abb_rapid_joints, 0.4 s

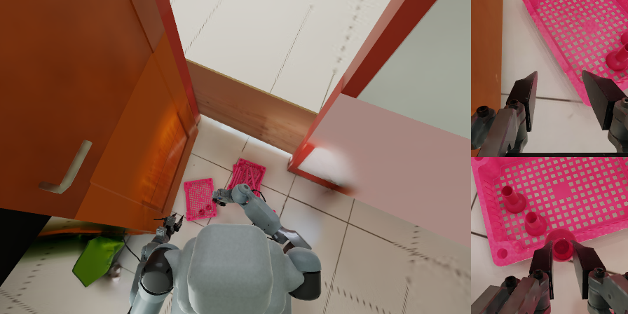R joints -52 80 -17 84 -30 -35 -55, 320 128 100, 3 51 -86, 100 -5 0, 18. L joints 115 -69 -44 -100 -12 4 21, 219 333 103, 69 -18 -71, -26 -97 0, 41. Camera 72 -5 1491, 36 2 -93, 5 -100 0
T_ROB_R: MoveAbsJ [-52.1,80.0,-16.6,84.3,-30.4,-34.7,-55.4], vmax, fine, tool0;
T_ROB_R: g_MoveTo 17.8;
T_ROB_L: MoveAbsJ [114.5,-69.0,-44.0,-100.4,-11.6,4.2,20.6], vmax, fine, tool0;
T_ROB_L: g_MoveTo 41.2;

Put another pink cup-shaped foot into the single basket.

T_ROB_R: MoveAbsJ [-49.8,87.4,-17.2,73.5,-30.7,-32.0,-50.7], vmax, fine, tool0;
T_ROB_R: g_MoveTo 2.1;
T_ROB_L: g_MoveTo 42.1;
